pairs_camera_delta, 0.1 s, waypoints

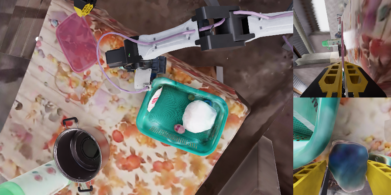R 9 -108 940, 18 16 97, -98 -5 19, 81. L -249 -320 961, -38 87 32, 41 -15 90, 2. Camera 696, -38 10 -92

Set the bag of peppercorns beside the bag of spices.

R: position x=-17 y=-2 z=-69 rotation rx=-0.2 ry=-1.1 rz=+0.2 grip=+1 | L: position x=+0 y=+0 z=+0 rotation rx=-0.5 ry=-0.1 rz=-0.6 grip=-2
